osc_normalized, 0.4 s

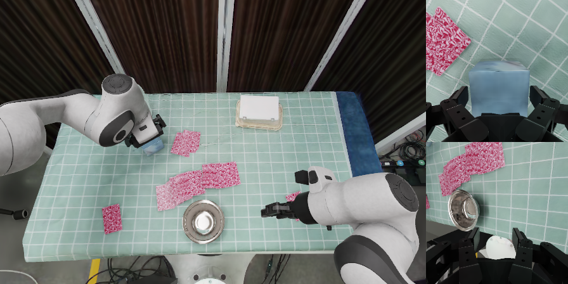R 331 -141 164, -5 50 -86, 9 -86 -50, 47. L 557 284 55, 1 0 -100, -64 77 0, 85. Camera 214 13 892, 39 5 -92, 12 -99 0

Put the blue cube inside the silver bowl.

[0.010, -0.065, 0.044, 0.000, 0.000, 0.000, -0.11, -0.001, -0.001, 0.002, 0.000, 0.000, 0.000, -1.00]
